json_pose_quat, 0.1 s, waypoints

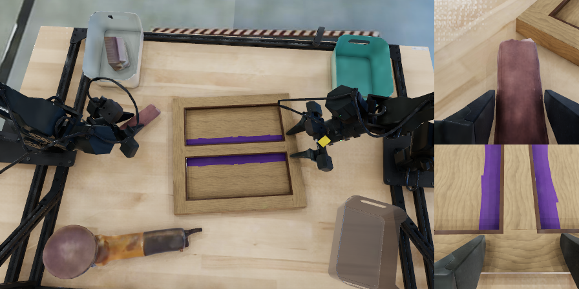R 29 -165 35, -9 71 -70, 99 12 -1, 57. L 63 253 46, 55 -54 -63, -70 -71 0, 38. Camera -276 25 795, 36 1 -93, 6 -100 1
{"right": {"position": [0.029, -0.165, 0.035], "rotation": [0.291, -0.613, -0.689, -0.255], "gripper": 0.057}, "left": {"position": [0.063, 0.253, 0.046], "rotation": [0.160, 0.836, -0.342, 0.397], "gripper": 0.038}}

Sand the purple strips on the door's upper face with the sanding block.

{"right": {"rotation": [0.290, -0.614, -0.689, -0.254], "gripper": 0.056}, "left": {"position": [0.044, 0.210, 0.075], "rotation": [0.189, 0.810, -0.396, 0.388], "gripper": 0.000}}
